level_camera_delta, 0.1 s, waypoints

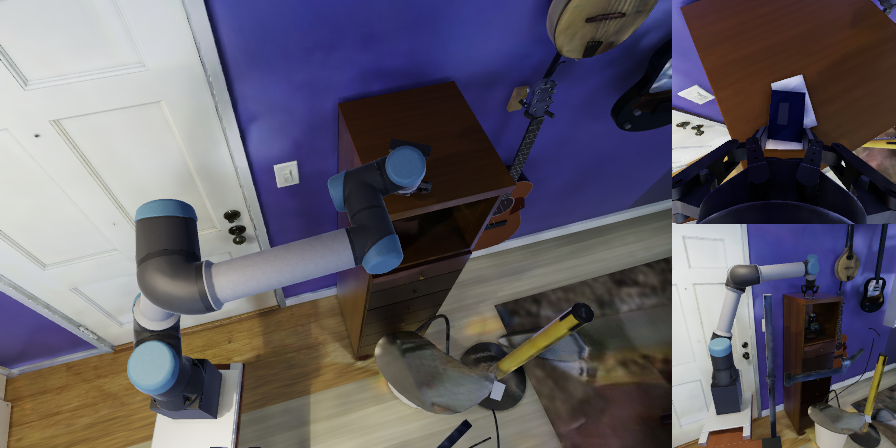R 170 907 657, 12 88 47, 97 0 -25, 49. Camera 1325, 0 86 51, 100 0 0

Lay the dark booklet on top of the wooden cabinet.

R500501499499499500526
